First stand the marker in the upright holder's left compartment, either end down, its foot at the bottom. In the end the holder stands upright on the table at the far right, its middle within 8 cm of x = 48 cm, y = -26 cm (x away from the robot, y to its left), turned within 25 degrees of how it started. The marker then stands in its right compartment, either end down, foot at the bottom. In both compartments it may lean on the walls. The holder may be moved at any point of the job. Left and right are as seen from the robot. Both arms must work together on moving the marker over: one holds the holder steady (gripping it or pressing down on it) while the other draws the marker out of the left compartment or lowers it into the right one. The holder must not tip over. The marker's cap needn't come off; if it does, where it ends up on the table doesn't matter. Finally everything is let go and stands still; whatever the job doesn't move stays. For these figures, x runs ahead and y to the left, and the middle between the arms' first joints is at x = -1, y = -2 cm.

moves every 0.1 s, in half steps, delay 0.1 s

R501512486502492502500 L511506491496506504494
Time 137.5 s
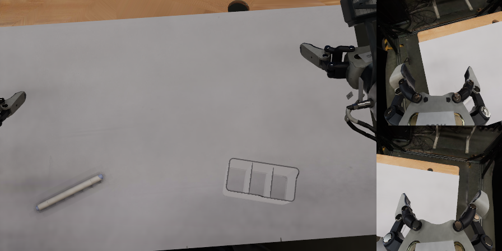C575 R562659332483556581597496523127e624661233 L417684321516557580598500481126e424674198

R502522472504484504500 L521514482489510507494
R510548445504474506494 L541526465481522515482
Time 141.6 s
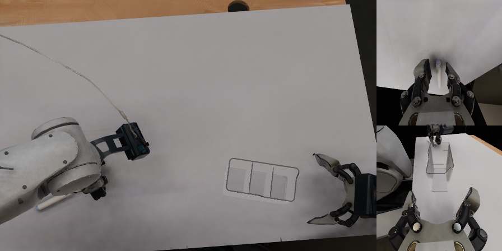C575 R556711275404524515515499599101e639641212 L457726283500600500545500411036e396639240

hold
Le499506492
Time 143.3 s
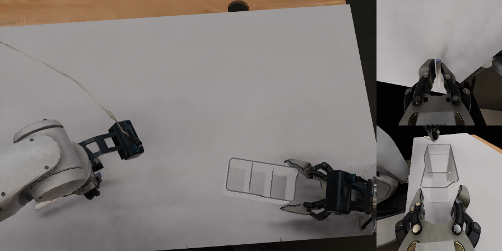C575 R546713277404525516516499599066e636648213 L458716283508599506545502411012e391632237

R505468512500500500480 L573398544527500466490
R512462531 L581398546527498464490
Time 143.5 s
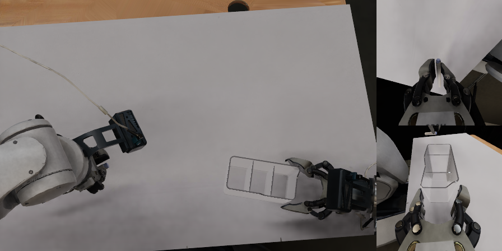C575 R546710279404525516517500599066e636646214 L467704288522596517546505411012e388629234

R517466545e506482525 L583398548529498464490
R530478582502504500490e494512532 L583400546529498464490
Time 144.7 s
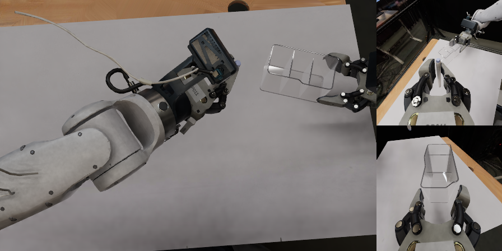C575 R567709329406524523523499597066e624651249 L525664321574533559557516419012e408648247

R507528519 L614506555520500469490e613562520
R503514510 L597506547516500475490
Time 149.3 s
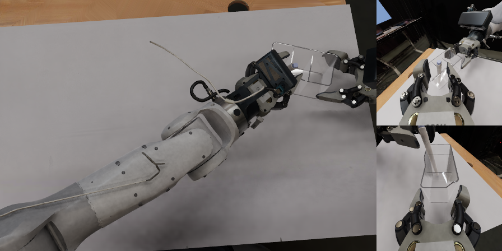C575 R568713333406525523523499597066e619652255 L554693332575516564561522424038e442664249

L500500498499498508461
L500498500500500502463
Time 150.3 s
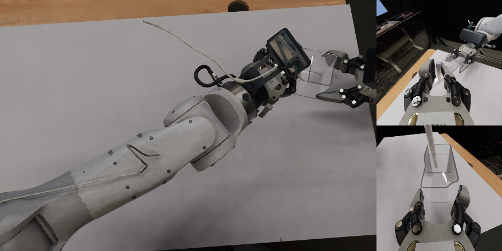C575 R567713332406525523523499597066e619652255 L554680334574523564561518423012e440661253

L507414517492500497490e511488515
L515428513492498495490
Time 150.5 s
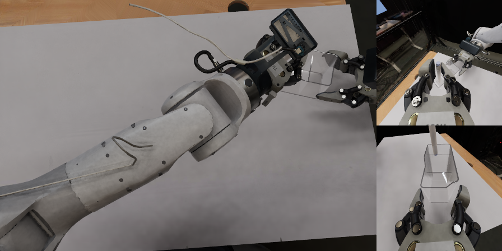C575 R568713332406525523523499597066e619652255 L554671336574525563561515422012e440659255

L542460503490500495490
L564482503488500495490
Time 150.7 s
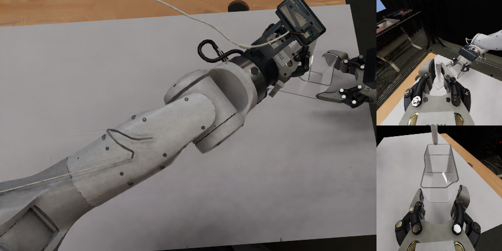C575 R568713332406525523523499597066e619652255 L558664337574526562562511422012e444658257

L574498501486500497490
L574502501486498497490
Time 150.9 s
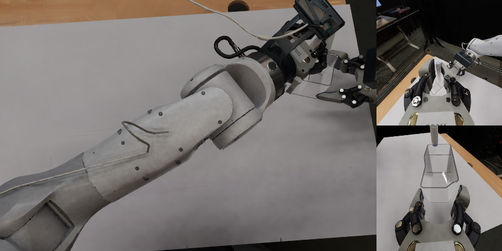C575 R568713333406525523523499597066e619652255 L563664336574528561561507421012e449657258

L554502502490498497490
L538502501492500499490
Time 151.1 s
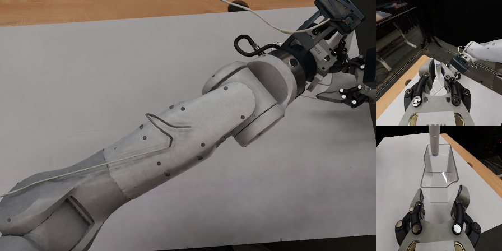C575 R568713333406525523523499597066e619652255 L572665336575530559562502421012e456655259

L516502505
L506496502
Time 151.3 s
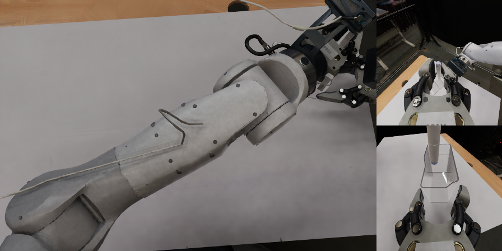C575 R568713333406525523523499597066e619652255 L573665336574532559562501421012e458655259

hold
hold
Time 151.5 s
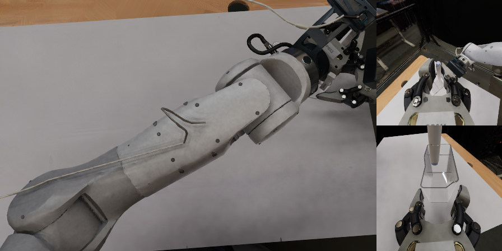C575 R568713332406525523523499597066e619652255 L574665336574532559562501421012e459655259

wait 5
L500516500502500498490
L502532498
L500566496
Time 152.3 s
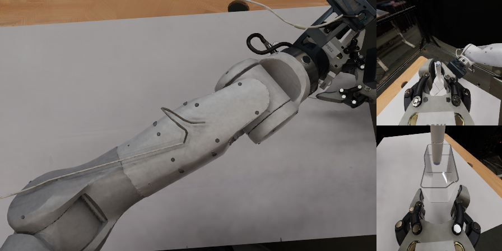C575 R568713332406525523523499597066e619652255 L574667337575530559562501422012e459656259

L500580496
L498590496
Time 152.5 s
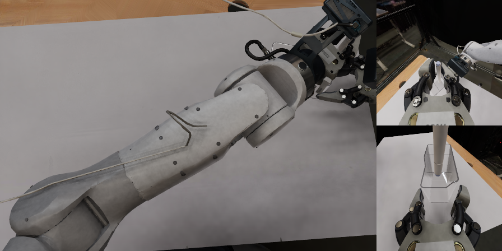C575 R568713332406525523523499597066e619652255 L574672337575530559562501422012e459657257

L496590496
L498576496
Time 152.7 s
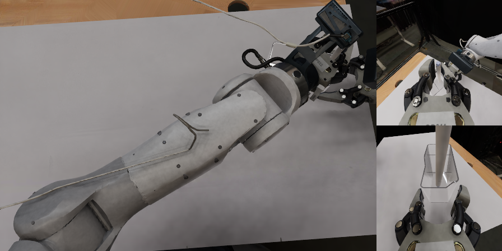C575 R568713332406525523523499597066e619652255 L574680337575530559562501422012e460658256

L498562496
L500540496
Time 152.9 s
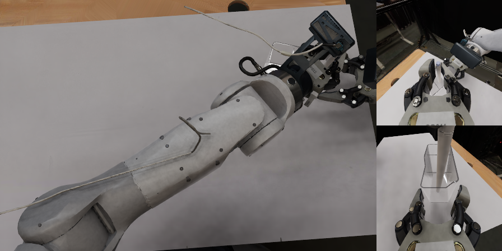C575 R568713332406525523523499597066e619652255 L573688337575530559562501422012e461660254

L500532496
L500518498500500500533
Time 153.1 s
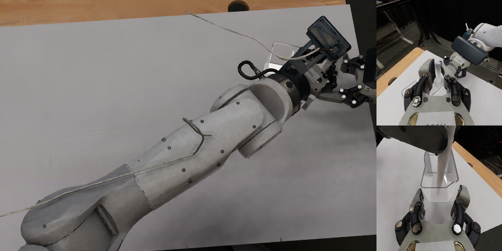C575 R568713332406525523523499597066e619652255 L573691336574530559562501422012e462660254

L500510496500500500533
L502504496500500500527
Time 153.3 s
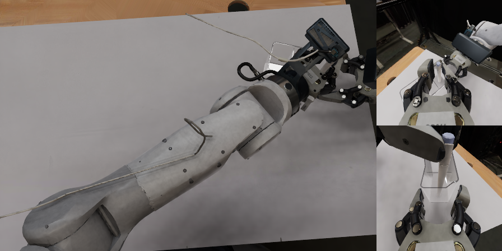C575 R568713332406525523523499597066e619652255 L573692336574530560562501422027e462660253

L502502498500500500508
hold
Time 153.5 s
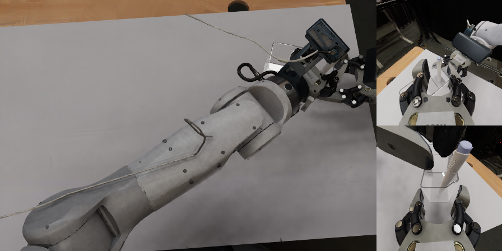C575 R568713332406525523523499597066e619652255 L573692336575530559562500422044e462660253

hold
hold
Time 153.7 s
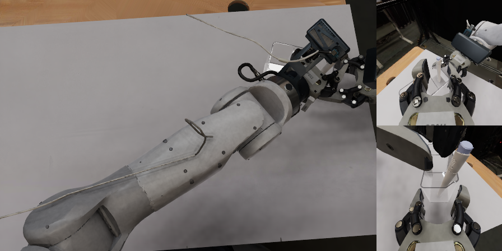C575 R568713332406525523523499597066e619652255 L573692336574530559562501422044e462660253

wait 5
R500500500500502500525 L487488489
R500500500500502500525 L473478480
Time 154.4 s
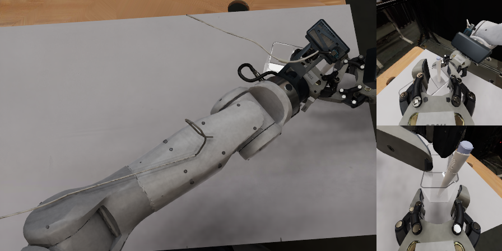C575 R568713333406525523524499597068e619652255 L573692336574530559562500422044e461660253

R500502498500500500520 L452456464
R502504498498500500505 L439436453
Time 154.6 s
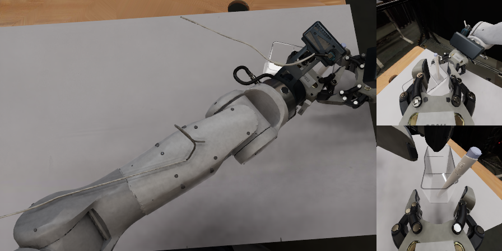C575 R567713333406525524524499597087e619652255 L570689333574531560563501422044e456662252

R512498497498502500500 L445430454
R525492494500504500500e518478495 L453434462
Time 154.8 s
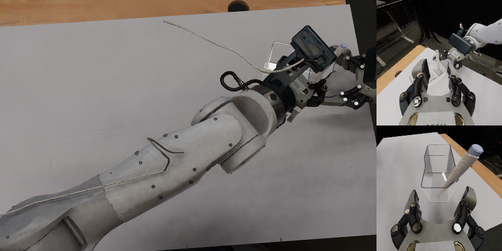C575 R568713333406525524524500597090e620651254 L564683329574531560563501422044e449663251

R547484489500510500500e536468479 L468454474
R561480482500512498500 L477468484
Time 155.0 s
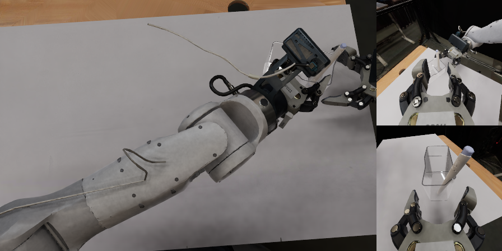C575 R572711332407524527528500596090e623648252 L559676324574530560562501422044e443664250

R555472486500516498500 L486486493
R543470487498518500500 L492496499
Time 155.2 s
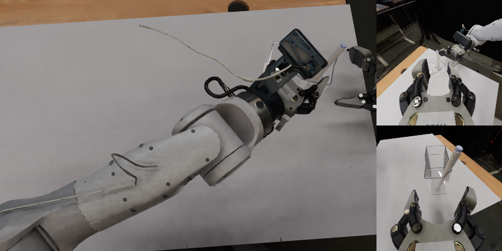C575 R579709331409525533534499594090e627645248 L558674323575530559562501422044e441664250

R525474490500514500500 L496502502
R517484491500510500500
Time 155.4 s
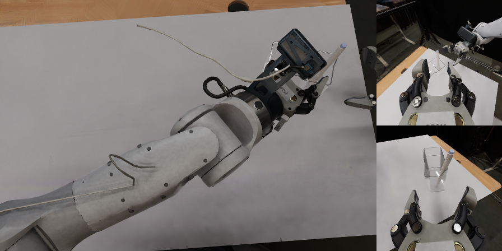C575 R582706330410525537538499592090e630643245 L558674323575530559562501422044e441664250

R504492494
hold
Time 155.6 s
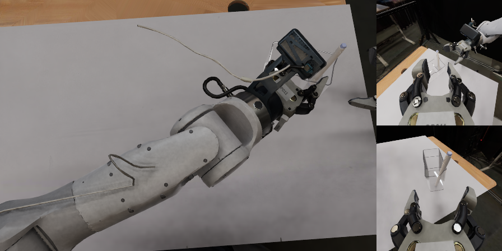C575 R583705330412525540541499591090e632641243 L558674323575530559562501422044e441664250

hold
hold
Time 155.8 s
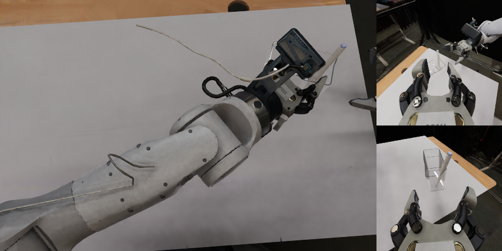C575 R583705329412525540541500591090e632641242 L558674324574530559562501422044e440664250

hold
hold
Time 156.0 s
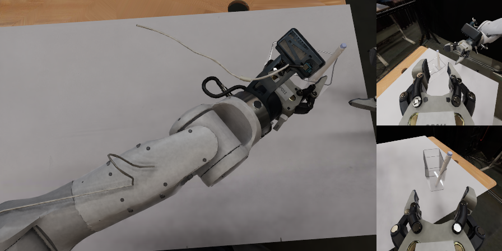C575 R583705329412525540541500591090e632641242 L558674324574530559562501422044e440664250

hold
hold
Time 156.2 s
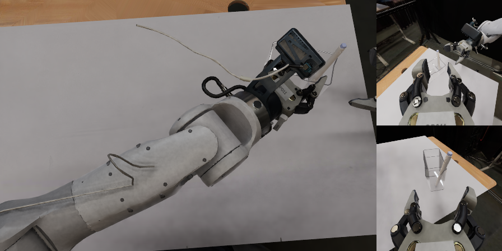C575 R583705329412525540541500591090e632641242 L558674324574530560562501422044e440664250

hold
hold
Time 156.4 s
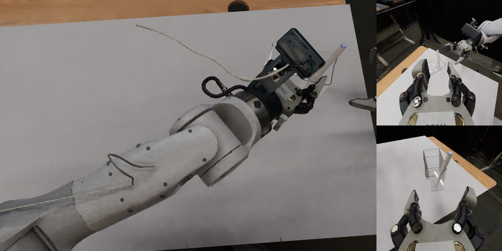C575 R583705329412525540541500591090e632641242 L558674324574530559562501422044e440664250

hold
hold
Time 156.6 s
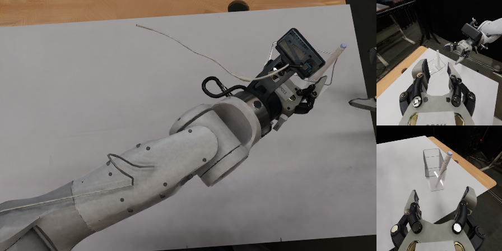C575 R583705329412525540541500591090e632641242 L557674324574530559562501422044e440664250

hold
hold
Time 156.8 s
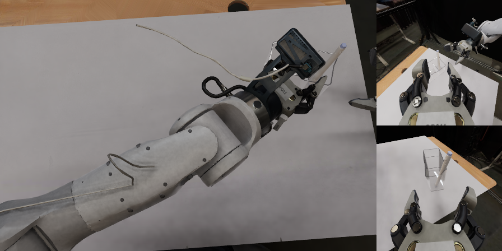C575 R583705329412525540541500591090e632641242 L557674324574530559562501422044e440664250

done
